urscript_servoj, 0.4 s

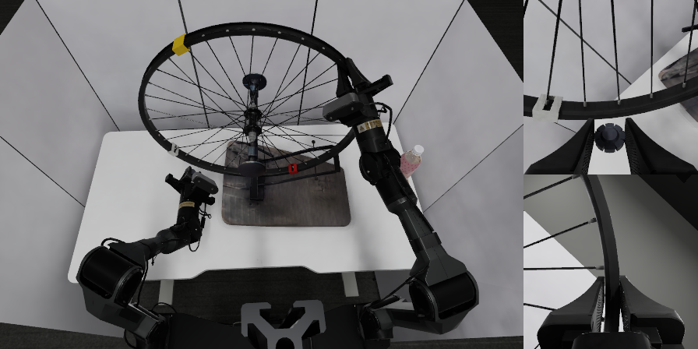R joints 17 83 -83 7 -16 -56, 444 -187 570, 91 24 34, -8 -71 70, 13. L joints -30 93 -35 -43 -48 71, 411 203 200, 97 3 -25, -16 -70 -70, 28. Camera -81 11 1035, 50 -2 -87, -4 -100 0
servoj([0.2984, 1.4573, -1.4406, 0.1244, -0.2798, -0.9832]) # right
rq_move(221) # right
servoj([-0.5282, 1.6317, -0.6152, -0.7580, -0.8453, 1.2439]) # left
rq_move(183) # left

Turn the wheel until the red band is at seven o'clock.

servoj([0.2250, 1.4293, -1.0601, 0.2332, -0.6217, -0.6422]) # right
rq_move(229) # right
rq_move(255) # left
